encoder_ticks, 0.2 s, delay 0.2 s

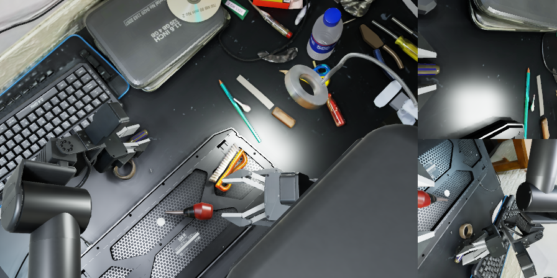R joints 38 -45 38 -136 -8 15 -10, 191 -22 135, 62 64 -45, 72 -70 -1, 54. L joints -29 23 -50 -71 -7 10 -61, 422 23 20, -8 -65 -76, -99 12 0, 33. Camera 174 45 879, 16 -15 -98, -68 -73 0
2478,1531,2477,496,1953,2221,1935,54,1715,2306,1477,1241,1965,2165,1356,33

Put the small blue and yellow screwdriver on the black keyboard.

2478,1531,2477,496,1953,2221,1935,55,1715,2304,1478,1242,1965,2168,1359,2
